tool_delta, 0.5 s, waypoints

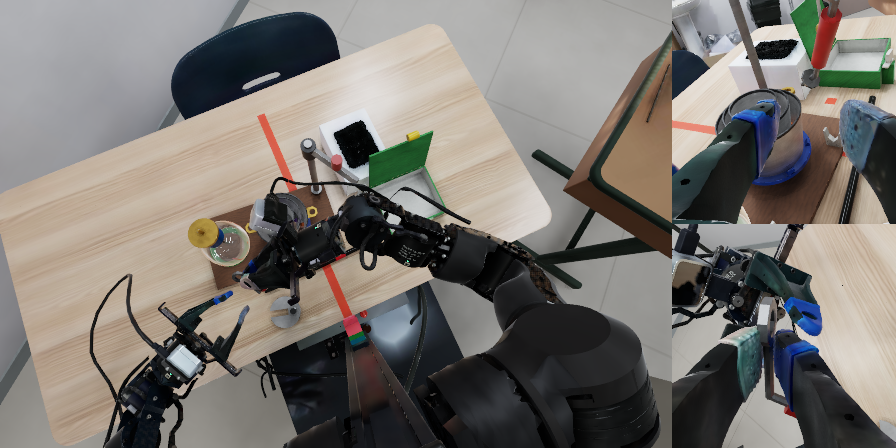R -131 507 20, -88 28 -40, -13 66 74, 5. L -166 568 -18, 68 -1 73, 71 24 -66, 32. Camera 770, 0 98 20, 100 0 0

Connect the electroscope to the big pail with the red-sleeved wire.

R509504509502501500495 L500499500500500500499
